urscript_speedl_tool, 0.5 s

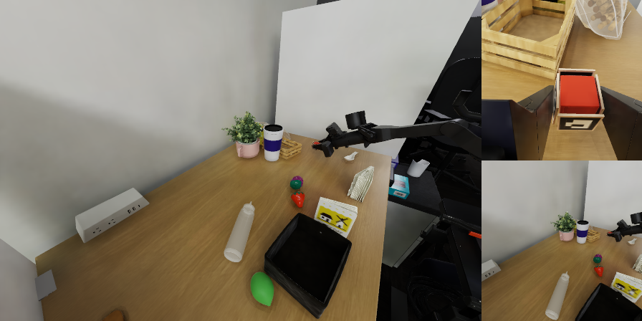R 356 387 731, -67 47 58, 62 -7 78, 30. Camera 652, -2 53 85, 100 4 0

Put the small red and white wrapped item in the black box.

speedl(in_tool([0.045, -0.216, 0.020, 0.21, -0.17, -0.01]), a=5)
rq_move(184)
